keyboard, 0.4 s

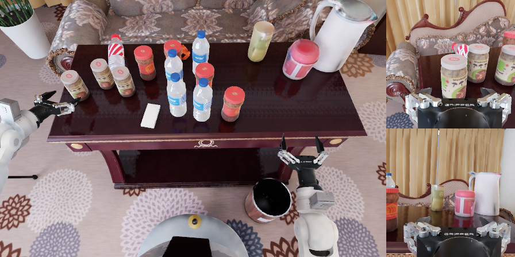R 346 682 367, 5 -2 100, 100 -4 -5, 103. L -459 696 542, 25 42 87, 96 0 -28, 102. Camera 764, 0 87 50, 100 0 0

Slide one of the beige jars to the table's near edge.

L> d6 f14 w28 x19
